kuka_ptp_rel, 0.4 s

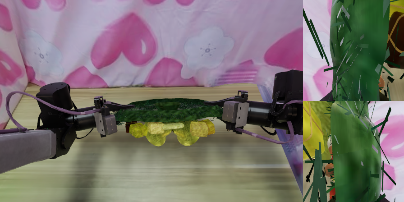R joints -8 88 44 -19 -71 -106, 303 -111 175, 27 92 -28, 76 -2 65, 13. L joints 6 85 22 34 74 69, 283 99 168, 34 -93 -13, -74 -18 -65, 13. Camera 55 5 578, 54 8 -84, 9 -100 -4

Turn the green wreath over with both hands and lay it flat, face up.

R: PTP_REL {A1 -0.40, A2 -0.12, A3 -0.48, A4 0.92, A5 -0.21, A6 0.77}
R: GRIP(9.2)
L: PTP_REL {A1 0.08, A2 0.21, A3 -0.31, A4 1.10, A5 0.13, A6 -0.70}
L: GRIP(8.3)
